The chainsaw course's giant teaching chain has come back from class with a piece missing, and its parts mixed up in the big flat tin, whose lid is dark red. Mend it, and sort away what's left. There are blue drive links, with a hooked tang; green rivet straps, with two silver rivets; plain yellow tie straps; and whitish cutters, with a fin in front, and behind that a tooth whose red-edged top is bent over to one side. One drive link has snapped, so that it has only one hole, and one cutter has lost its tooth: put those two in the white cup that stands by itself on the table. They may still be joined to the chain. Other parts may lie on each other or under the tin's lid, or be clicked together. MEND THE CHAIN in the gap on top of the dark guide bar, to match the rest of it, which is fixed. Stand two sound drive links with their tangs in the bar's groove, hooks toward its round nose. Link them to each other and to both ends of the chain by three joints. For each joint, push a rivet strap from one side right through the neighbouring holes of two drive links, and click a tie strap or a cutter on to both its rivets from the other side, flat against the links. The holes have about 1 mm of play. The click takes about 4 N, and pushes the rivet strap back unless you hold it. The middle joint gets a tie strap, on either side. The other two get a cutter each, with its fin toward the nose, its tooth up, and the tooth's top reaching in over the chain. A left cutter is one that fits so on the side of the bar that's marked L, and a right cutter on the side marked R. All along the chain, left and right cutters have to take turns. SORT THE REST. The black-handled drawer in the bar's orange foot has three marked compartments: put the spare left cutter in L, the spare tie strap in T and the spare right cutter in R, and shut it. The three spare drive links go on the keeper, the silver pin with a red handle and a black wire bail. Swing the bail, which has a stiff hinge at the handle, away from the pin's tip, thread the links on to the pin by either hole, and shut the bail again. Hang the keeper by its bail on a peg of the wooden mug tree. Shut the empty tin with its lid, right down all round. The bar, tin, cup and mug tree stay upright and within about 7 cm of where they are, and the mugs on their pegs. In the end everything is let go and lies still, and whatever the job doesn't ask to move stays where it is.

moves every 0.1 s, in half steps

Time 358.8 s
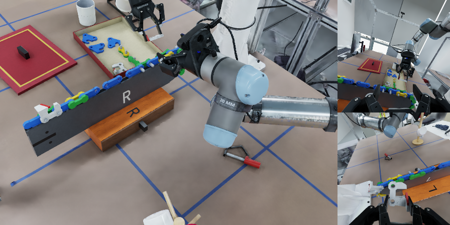C548 R492671484539578451411519458052 L502639435444528578571469563086

R499470483483484504490
R499484492492492503490
R500492494
R500496497
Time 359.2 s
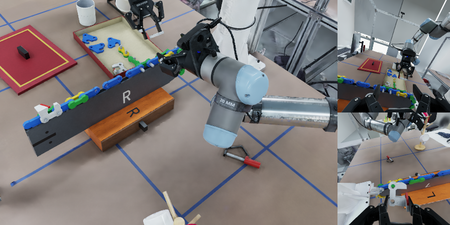C548 R492667482541575449414514451052 L502639435444528578571469563086

hold
hold
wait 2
R501498496497498500490
R504494480490490502490
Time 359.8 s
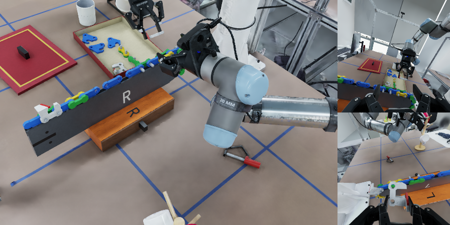C548 R492667482541575449414513451052 L502639435444528578571469563086

R507486456476478506490
R509478428463464512490
R510466403447450518490
R513454381432440523490
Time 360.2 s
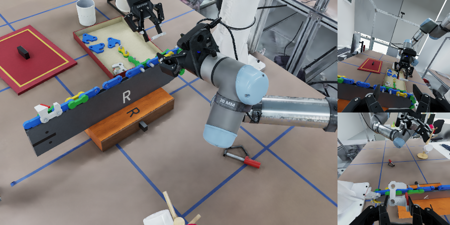C548 R493664474545570444421502439052 L502639435444528578571469563086

R512442367420432531490
R513430360409426537490
R510420360401424544490
R506412365394424548490
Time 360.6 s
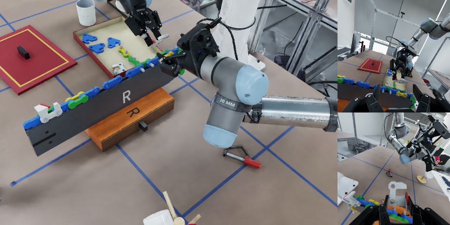C548 R495656458554555437445467424052 L502639435444528578571469563086

R504408376393428550490
R501408389396432550490
R498412405401440549490
R497420421411450544490
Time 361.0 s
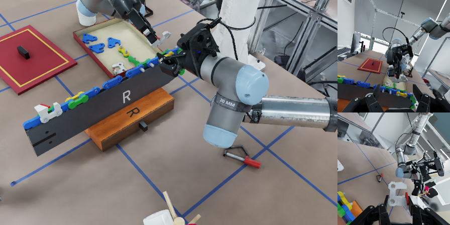C548 R495645443564538433477427436052 L502639435444529578571469563086

R497434439426460536490
R497450458445472526490
R498468475464482517490
R499482486480490511490
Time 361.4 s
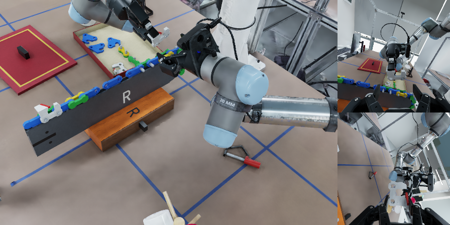C548 R495639438569530434494411454052 L502639435444529578571469563086

R498492493490494505490
R498498496495498503490
hold
hold
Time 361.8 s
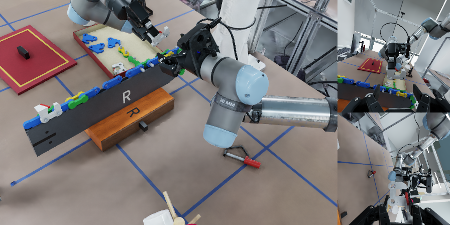C548 R495638437569529434497409458052 L502639435444529578571469563086

hold
hold
hold
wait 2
L495502506500502500490
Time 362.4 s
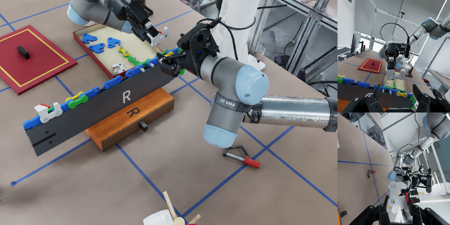C548 R494638437569528434497409458052 L502639435444529578571469563086

L491502513500502500490
L487502518502502501490
L486504522
L486506522
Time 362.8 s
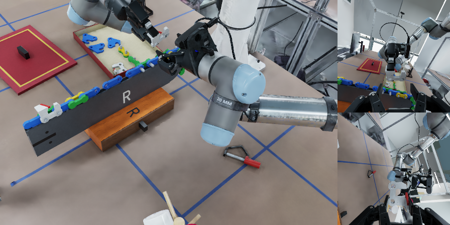C548 R494638437569528434497409458052 L501639436445528578572469562075

L487506521
L489506519
L488506516
L488506516
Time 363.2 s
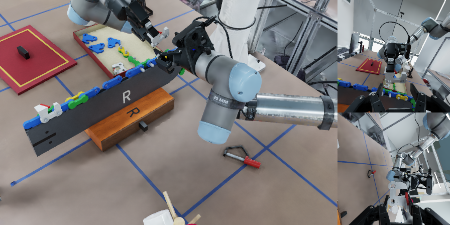C548 R494638437569528434497409458052 L499640438445528579572469562075

L490506515
L491504513
L492504512
L494504510
